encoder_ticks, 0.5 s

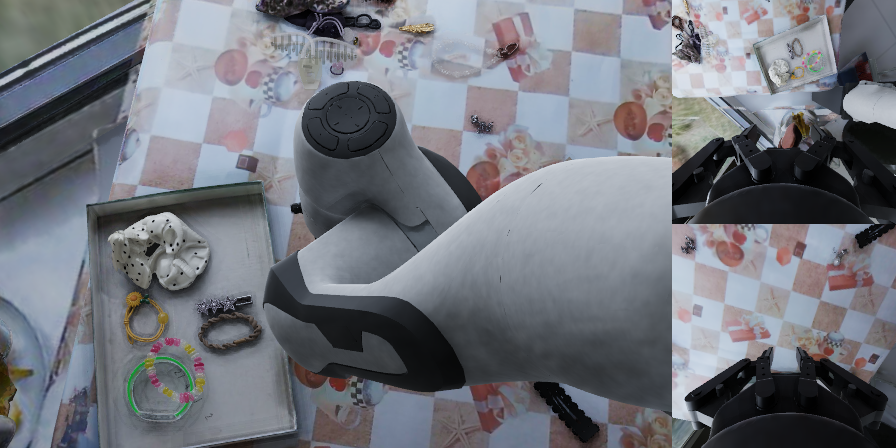R joints 4 8 31 -147 -12 153 74, 363 -50 88, 0 -3 -100, -96 -27 1, 38. L joints -1 -41 -1 -152 0 113 45, 335 300 328, 3 1 -100, -100 4 -2, 85. Camera 86 -73 952, 34 5 -94, 14 -99 0
2090,2143,2398,378,1913,3785,2892,38,2039,1578,2036,313,2049,3329,2564,85

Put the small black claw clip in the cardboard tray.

1930,2105,2309,335,1999,3810,2592,49,2039,1578,2036,313,2049,3329,2564,85
